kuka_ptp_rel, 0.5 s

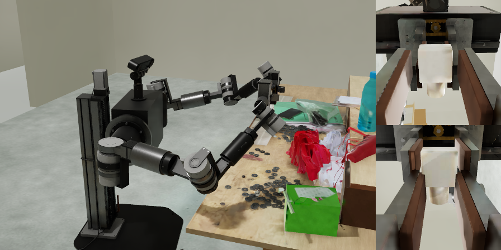R joints -2 65 37 -74 127 52 50, 654 -91 309, 14 99 -8, -2 -8 -100, 14. L joints -15 90 141 43 37 61 -40, 667 -68 307, -14 -99 8, 1 8 100, 24. Torso joints 318. Base. Head -18 22. Camera 563 -1863 802, -13 93 -34, 99 14 0

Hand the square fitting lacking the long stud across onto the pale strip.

R: GRIP(11.1)
L: PTP_REL {A1 -0.06, A2 0.03, A3 0.02, A4 -0.08, A5 0.03, A6 0.05, A7 0.00}
L: GRIP(11.1)
